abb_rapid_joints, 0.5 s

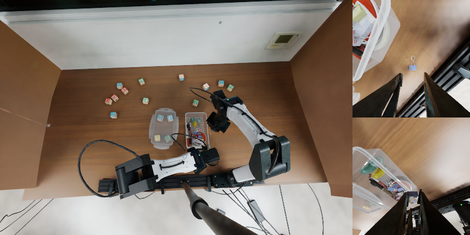R joints 14 94 67 -67 -6 54, 253 -169 116, -10 9 -99, -64 -77 0, 18. L joints -75 101 60 -41 -3 -17, 92 -66 57, 8 -11 -99, -83 -55 -1, 38. Camera 15 41 918, 36 -2 -93, -5 -100 0
T_ROB_R: MoveAbsJ [13.6,93.8,67.0,-67.3,-5.7,54.1], vmax, fine, tool0;
T_ROB_R: g_MoveTo 17.6;
T_ROB_L: MoveAbsJ [-74.9,101.1,59.8,-41.4,-3.2,-17.2], vmax, fine, tool0;
T_ROB_L: g_MoveTo 38.3;

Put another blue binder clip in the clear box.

T_ROB_R: MoveAbsJ [28.9,102.0,76.7,-68.1,-5.9,54.8], vmax, fine, tool0;
T_ROB_R: g_MoveTo 3.9;
